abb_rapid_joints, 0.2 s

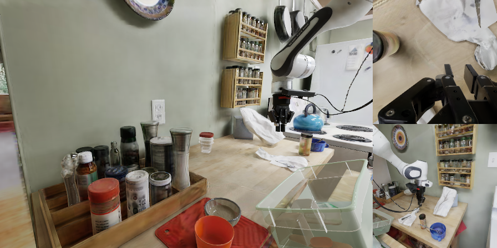R joints -12 -8 -6 -147 6 131 5, 383 -106 124, -13 14 -98, 46 88 6, 23. Camera 51 773 310, 74 -65 -19, -66 -75 1
MoveAbsJ [-11.9,-7.7,-6.1,-147.0,5.7,130.7,4.6], vmax, fine, tool0;
g_MoveTo 23.5;

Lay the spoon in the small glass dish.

MoveAbsJ [-10.0,-14.6,-2.7,-155.4,3.3,136.2,8.6], vmax, fine, tool0;
g_MoveTo 23.8;
